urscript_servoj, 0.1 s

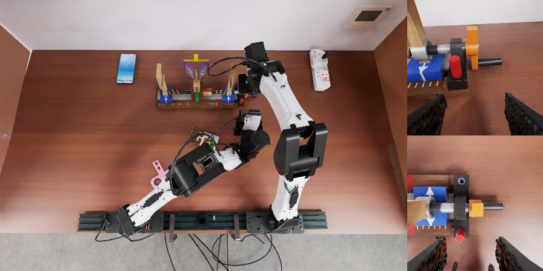R joints 11 122 105 -53 5 8, 490 -167 131, 36 -2 -93, 3 -100 3, 39. L joints -59 144 85 36 -51 -18, 414 -172 49, 97 -8 -25, -8 -100 -2, 51. Camera 38 5 903, 31 0 -95, 0 -100 0
servoj([0.1973, 2.1276, 1.8346, -0.9224, 0.0910, 0.1447]) # right
rq_move(141) # right
servoj([-1.0301, 2.5150, 1.4779, 0.6317, -0.8941, -0.3061]) # left
rq_move(109) # left

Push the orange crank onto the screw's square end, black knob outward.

servoj([0.1950, 2.1079, 1.8321, -0.9255, 0.0991, 0.1462]) # right
rq_move(142) # right
rq_move(105) # left
